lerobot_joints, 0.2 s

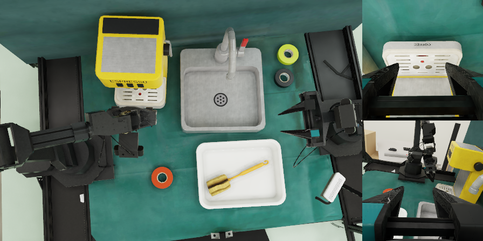R joints -1 -54 69 -5 -15 -1, -1 -181 304, -1 100 2, 99 1 11, 42. L joints 11 -20 47 21 58 99, 111 241 118, 32 -5 -95, 14 99 -1, 66. Camera -130 118 1218, 18 -2 -98, -11 -99 0
{"right_j1.pos": -0.8, "right_j2.pos": -54.2, "right_j3.pos": 68.5, "right_j4.pos": -5.5, "right_j5.pos": -15.3, "right_j6.pos": -1.0, "right_grip.pos": 62, "left_j1.pos": 10.9, "left_j2.pos": -20.2, "left_j3.pos": 47.1, "left_j4.pos": 21.1, "left_j5.pos": 57.6, "left_j6.pos": 98.5, "left_grip.pos": 98}

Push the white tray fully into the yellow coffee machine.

{"done": true}
